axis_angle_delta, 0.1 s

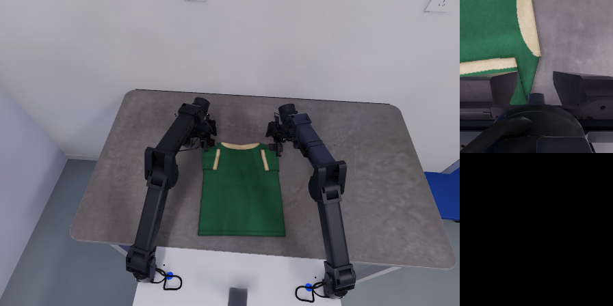R 550 -93 47, 27 38 -88, 95 6 32, 46. L 540 135 45, 20 -35 -91, -98 -5 -20, 45. Camera -138 25 972, 55 4 -83, 8 -100 1

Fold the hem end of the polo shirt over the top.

right position: 0.2 0.3 -0.6; rotation: 0.06 -1.00 -0.05 0.6; gripper: 4.6
left position: 0.3 -0.1 -0.7; rotation: 0.90 -0.13 0.42 0.1; gripper: 4.6
